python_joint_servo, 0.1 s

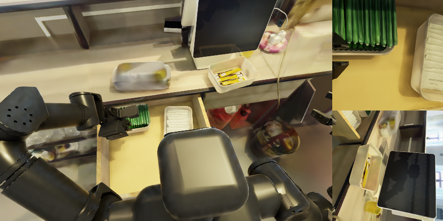R joints 26 -40 -84 -123 -29 60 86, 260 -529 201, 83 48 -29, 50 -86 2, 105. L joints 43 148 11 -120 71 6 -19, 404 190 -69, 11 -34 -93, -99 1 -12, 19. Camera 5 69 745, 49 -9 -87, -17 -98 0
right.servo_j([0.457, -0.693, -1.466, -2.152, -0.511, 1.049, 1.509])
right.gripper.move(0.105)
left.servo_j([0.753, 2.575, 0.196, -2.086, 1.248, 0.104, -0.329])
left.gripper.move(0.019)

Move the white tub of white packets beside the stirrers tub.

left.servo_j([0.742, 2.576, 0.193, -2.095, 1.254, 0.109, -0.332])
